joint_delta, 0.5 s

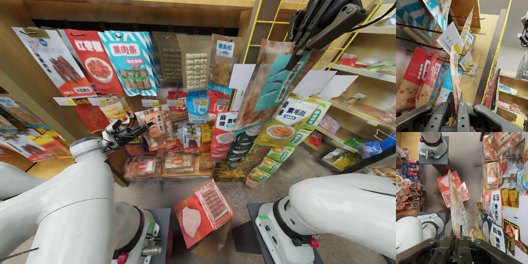R joints 4 -46 9 -110 17 67 -76, 214 -151 1162, -1 17 -99, 100 4 0, 4. L joints -64 -71 113 -146 -36 118 119, 421 291 819, 33 -89 31, -92 -23 31, 10. Camera -61 72 1217, 72 -6 -70, -5 -100 3

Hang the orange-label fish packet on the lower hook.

R500500500500500500500496 L440404652630635434571499
